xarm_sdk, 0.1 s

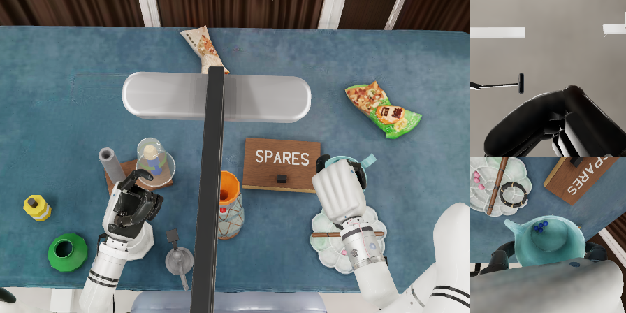R 414 -234 205, 51 -28 -81, 78 56 30, 94, tips -2 77 139, -10 160 145, -18 70 92, -34 75 80, -51 77 69. L 350 136 306, 1 -50 87, 100 2 0, 39, tips -1 94 123, 17 129 147, 20 69 88, 37 74 78, 53 77 69. Camera 7 -18 1209, 42 0 -91, 0 -100 0
right.set_servo_cartesian([413.6, -234.3, 204.6, 159.8, 30.2, 115.1])
right.set_gripper_position(762)
right.move_thumb(-1.9, 76.8, 138.5)
right.move_index(-10.1, 160.4, 145.0)
right.move_middle(-17.9, 69.5, 92.4)
right.move_ring(-34.4, 74.7, 80.3)
right.move_little(-50.5, 77.0, 69.2)
left.set_servo_cartesian([350.2, 135.6, 305.7, 0.1, 30.1, -88.8])
left.set_gripper_position(321)
left.move_thumb(-0.7, 94.3, 122.7)
left.move_index(16.5, 129.4, 146.7)
left.move_middle(20.5, 68.8, 87.5)
left.move_ring(37.1, 73.7, 77.7)
left.move_little(53.1, 77.5, 69.0)

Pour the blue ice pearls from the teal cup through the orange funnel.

right.set_servo_cartesian([416.7, -215.9, 213.3, 159.6, 32.0, 117.3])
right.set_gripper_position(629)
right.move_thumb(-2.0, 76.0, 138.9)
right.move_index(-10.1, 160.3, 145.0)
left.set_servo_cartesian([350.3, 135.6, 305.8, 0.0, 30.0, -88.8])
left.set_gripper_position(368)
left.move_thumb(-0.7, 94.4, 122.5)
left.move_index(16.5, 128.9, 146.6)
